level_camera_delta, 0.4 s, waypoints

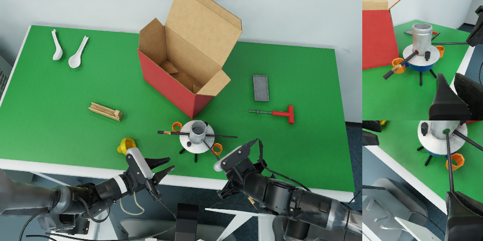R 137 738 148, -29 87 41, 80 -1 59, 5. L -33 735 168, 81 35 48, 51 0 -86, 20. Camera 861, 0 93 38, 100 0 0

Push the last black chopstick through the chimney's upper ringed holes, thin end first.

R498501499498501501495 L500500500500500500501
